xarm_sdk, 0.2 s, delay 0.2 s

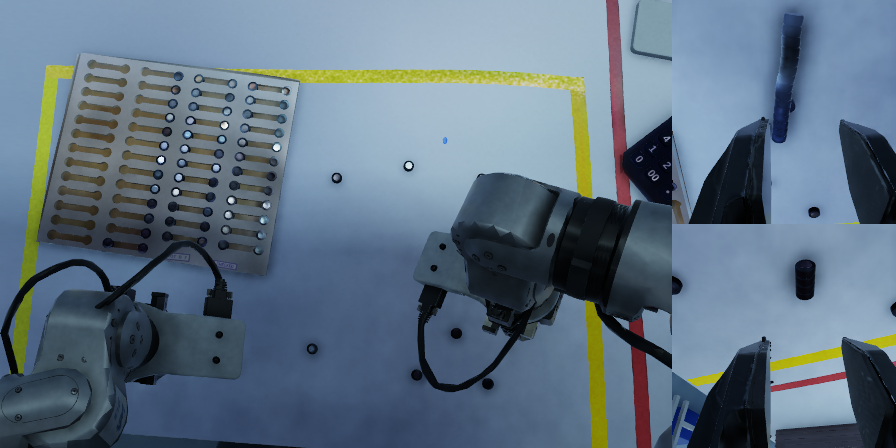R 201 -162 51, -13 -31 -94, 93 -36 -1, 33. L 157 179 51, -3 1 -100, -100 5 3, 32. Camera 155 -1 689, 19 3 -98, 3 -100 -3
right.set_servo_cartesian([201.0, -161.6, 51.2, -179.4, 19.6, 69.1])
right.set_gripper_position(356)
left.set_servo_cartesian([157.3, 179.1, 50.8, 178.2, 0.4, -92.9])
left.set_gripper_position(341)

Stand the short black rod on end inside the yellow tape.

right.set_servo_cartesian([203.5, -155.1, 47.5, -179.4, 23.2, 70.2])
right.set_gripper_position(339)
left.set_servo_cartesian([161.1, 176.2, 47.2, 179.2, 4.0, -95.9])
